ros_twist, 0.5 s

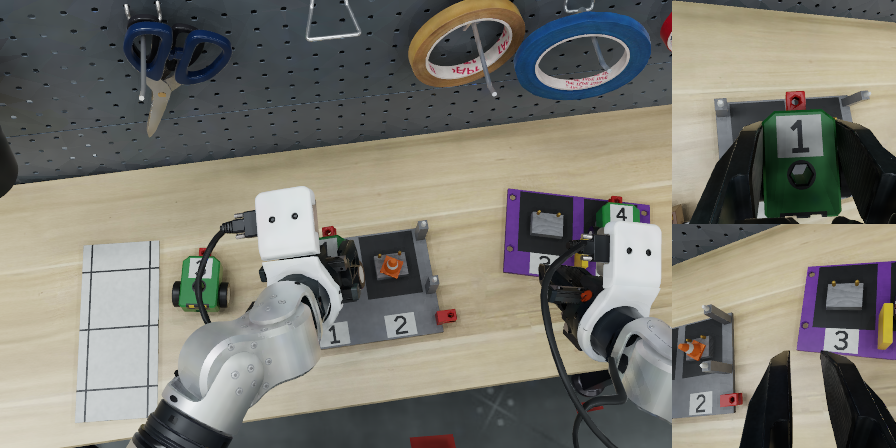R 292 -175 93, 71 18 -68, -6 -95 -31, 17. L 331 43 105, 62 -25 -74, -6 -96 28, 40. Camera 107 55 787, 35 -3 -94, -10 -100 0

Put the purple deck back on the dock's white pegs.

right_twist: {linear: {x: 0.024, y: -0.064, z: -0.040}, angular: {x: -0.38, y: 0.06, z: -0.19}}
right_gripper: {position: 0.017}
left_twist: {linear: {x: 0.022, y: -0.001, z: -0.044}, angular: {x: 0.35, y: 0.10, z: 0.09}}
left_gripper: {position: 0.029}
